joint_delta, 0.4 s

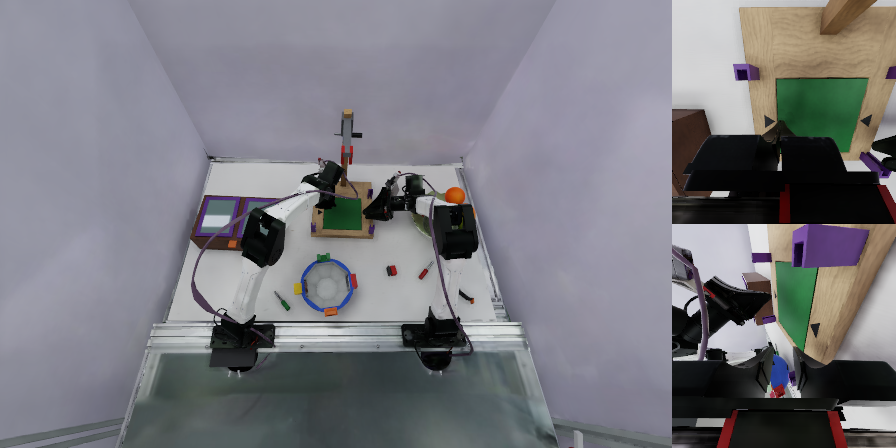R joints 4 126 80 -7 -63 35, 434 -117 77, 21 90 -38, -2 -38 -92, 34. L joints -32 133 114 -42 -15 -26, 475 46 64, 52 -4 -85, -4 -100 2, 0. Camera -132 25 973, 50 -2 -87, -1 -100 2

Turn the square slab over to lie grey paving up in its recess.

R500500500500500500499 L497498490505493498500
